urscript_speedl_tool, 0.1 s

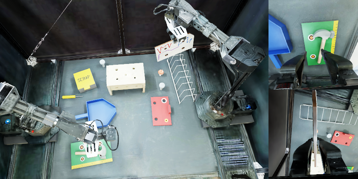R 186 712 595, 19 98 2, 31 -4 -95, 7. L -202 888 139, 2 100 0, 16 0 -99, 36. Camera 983, -1 91 42, 100 2 0

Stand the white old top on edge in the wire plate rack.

speedl(in_tool([0.061, -0.028, 0.006, 0.00, -0.32, 0.38]), a=5) # right
rq_move(255) # right
speedl(in_tool([0.001, 0.099, 0.034, -0.02, 0.03, 0.40]), a=5) # left
rq_move(103) # left
